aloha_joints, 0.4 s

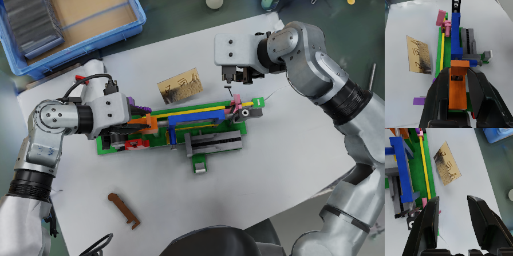R joints -95 -67 57 11 37 44 68, 354 -126 192, 25 49 -84, 94 -32 9, 31. L joints -101 62 -92 22 -67 1 -72, 310 55 166, -13 -79 -59, -99 16 0, 19. Camera 155 4 824, 17 -5 -98, -30 -95 0
[-1.771, 1.086, -1.609, 0.393, -1.164, 0.017, -1.256, 0.24, -1.650, -1.162, 0.999, 0.190, 0.654, 0.762, 1.192, 0.38]

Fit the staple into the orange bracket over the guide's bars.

[-1.748, 1.076, -1.612, 0.405, -1.159, -0.006, -1.250, 0.00, -1.650, -1.162, 0.999, 0.190, 0.654, 0.762, 1.192, 0.39]
